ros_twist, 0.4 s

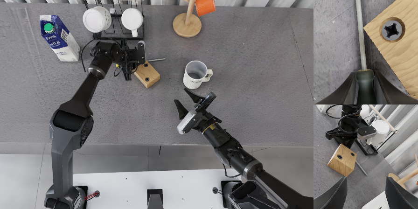R 309 -103 142, 84 52 -19, 51 -59 63, 48. L 521 81 18, 33 -26 -91, -94 -9 -32, 21. Camera 66 1 789, 33 -2 -94, -3 -100 1

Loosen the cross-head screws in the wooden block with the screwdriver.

right_twist: {linear: {x: 0.000, y: 0.000, z: 0.000}, angular: {x: 0.00, y: 0.00, z: 0.00}}
right_gripper: {position: 0.048}
left_twist: {linear: {x: -0.071, y: -0.093, z: 0.116}, angular: {x: -0.63, y: 0.21, z: 1.25}}
left_gripper: {position: 0.000}
